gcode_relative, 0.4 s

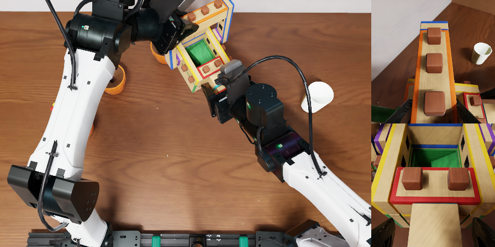R 367 -41 239, 79 49 -37, 53 -85 1, 65. L 440 26 367, 44 -75 -50, -86 -51 2, 31. Camera 24 31 901, 34 0 -94, 0 -100 0

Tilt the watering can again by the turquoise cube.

T1 G91 G1 X-0.1 Y-0.1 Z0.3 A-0.2 B0.0 C0.0 S66.9
T2 G91 G1 X-1.1 Y-0.3 Z-0.3 A-0.1 B0.2 C0.3 S0.0
